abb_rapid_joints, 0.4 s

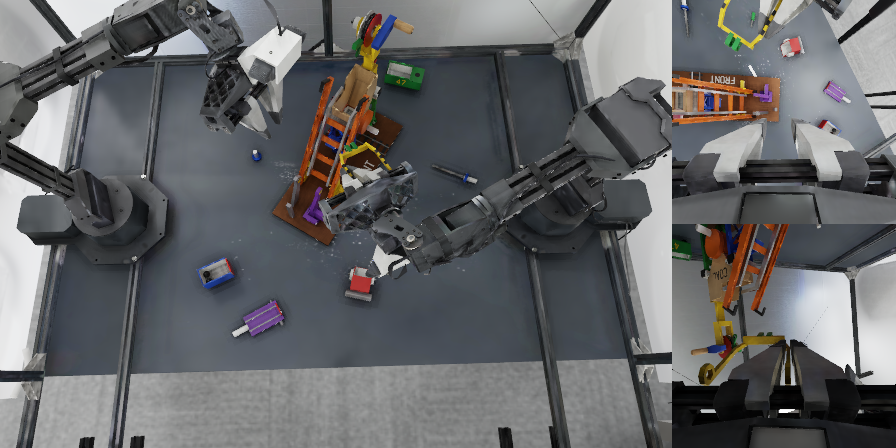R joints 25 8 2 -62 83 -76, -20 -27 304, 76 42 -49, -44 89 8, 5. L joints 19 -6 -9 -23 91 42, 37 92 355, -34 -34 -88, -86 49 14, 27. Camera -319 -13 968, 30 1 -95, -2 -100 -1
T_ROB_R: MoveAbsJ [25.5,8.2,1.7,-62.2,83.1,-75.9], vmax, fine, tool0;
T_ROB_R: g_MoveTo 5.0;
T_ROB_L: MoveAbsJ [18.6,-5.9,-9.0,-22.9,91.2,42.1], vmax, fine, tool0;
T_ROB_L: g_MoveTo 26.9;

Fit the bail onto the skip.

T_ROB_R: g_MoveTo 0.0;
T_ROB_L: MoveAbsJ [21.4,4.3,-20.3,-31.0,95.6,54.4], vmax, fine, tool0;
